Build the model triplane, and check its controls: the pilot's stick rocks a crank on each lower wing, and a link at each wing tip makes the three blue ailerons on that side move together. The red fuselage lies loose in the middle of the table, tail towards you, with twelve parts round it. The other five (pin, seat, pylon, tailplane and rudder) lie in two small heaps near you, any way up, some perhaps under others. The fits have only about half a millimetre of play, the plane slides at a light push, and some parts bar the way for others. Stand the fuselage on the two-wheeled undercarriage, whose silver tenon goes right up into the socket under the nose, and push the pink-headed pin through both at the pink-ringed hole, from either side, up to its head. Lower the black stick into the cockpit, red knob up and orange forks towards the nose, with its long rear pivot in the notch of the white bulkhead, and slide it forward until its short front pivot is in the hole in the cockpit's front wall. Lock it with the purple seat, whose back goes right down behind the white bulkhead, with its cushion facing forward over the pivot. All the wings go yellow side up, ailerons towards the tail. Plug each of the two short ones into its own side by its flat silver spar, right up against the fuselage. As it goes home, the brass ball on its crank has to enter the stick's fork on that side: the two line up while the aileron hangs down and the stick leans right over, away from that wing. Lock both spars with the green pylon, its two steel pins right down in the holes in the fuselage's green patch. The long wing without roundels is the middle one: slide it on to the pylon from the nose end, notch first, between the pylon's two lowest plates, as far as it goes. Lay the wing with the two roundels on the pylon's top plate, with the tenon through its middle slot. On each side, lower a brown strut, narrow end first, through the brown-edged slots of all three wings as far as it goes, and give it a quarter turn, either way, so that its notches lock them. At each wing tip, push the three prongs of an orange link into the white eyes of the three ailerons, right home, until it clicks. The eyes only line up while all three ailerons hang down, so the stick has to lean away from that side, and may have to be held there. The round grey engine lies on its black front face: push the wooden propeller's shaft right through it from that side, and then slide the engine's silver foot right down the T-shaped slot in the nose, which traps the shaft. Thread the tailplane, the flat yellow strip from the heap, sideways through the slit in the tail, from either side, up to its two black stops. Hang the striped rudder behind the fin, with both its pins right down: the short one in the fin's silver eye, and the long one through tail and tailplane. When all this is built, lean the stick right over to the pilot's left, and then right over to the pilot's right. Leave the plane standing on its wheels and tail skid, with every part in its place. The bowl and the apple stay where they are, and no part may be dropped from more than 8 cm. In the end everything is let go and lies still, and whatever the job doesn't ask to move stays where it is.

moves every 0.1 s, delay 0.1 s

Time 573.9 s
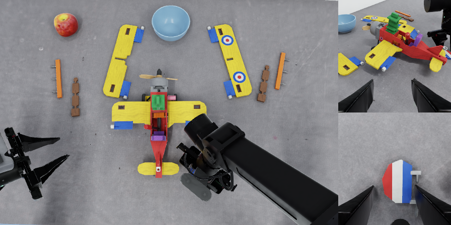C571 R521691267483597480423500564037 L442651281579537549552500415044

R498502500501500500484
R499502500501500500490
R500501500501500500490
R500501500501500500490
R500492500
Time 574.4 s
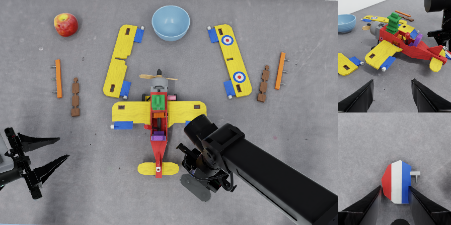C571 R520691267483597481424499565033 L442651281579537549552500415044

R500484500
R501472500
R503463499
R504474498
R504489497
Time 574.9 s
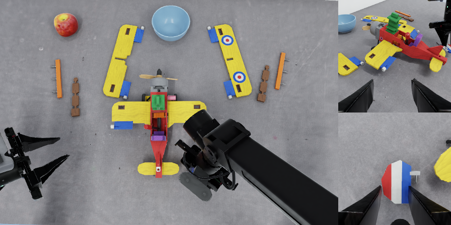C571 R519681268482597483423497564033 L442651281579537549552500415044

R504496497
R503497498
R503497499
R502497499
R502497499
